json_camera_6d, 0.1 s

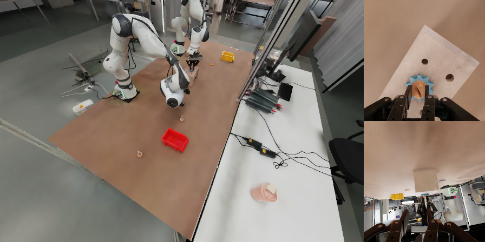R 13 -279 1041, 20 -49 85, -95 -32 4, 35. L 104 -555 1322, -7 58 81, -97 14 -18, 25. Camera 882, 6 -59 -80
{"right": {"position": [0.013, -0.279, 1.041], "rotation": [-0.251, 0.809, 0.532, -0.947, -0.319, 0.038], "gripper": 0.035}, "left": {"position": [0.104, -0.555, 1.322], "rotation": [0.215, 0.801, -0.559, -0.974, 0.136, -0.181], "gripper": 0.025}}

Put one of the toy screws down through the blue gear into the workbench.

{"right": {"position": [0.013, -0.279, 1.041], "rotation": [-0.251, 0.809, 0.532, -0.947, -0.319, 0.038], "gripper": 0.035}, "left": {"position": [0.104, -0.555, 1.322], "rotation": [0.215, 0.801, -0.559, -0.974, 0.136, -0.181], "gripper": 0.004}}
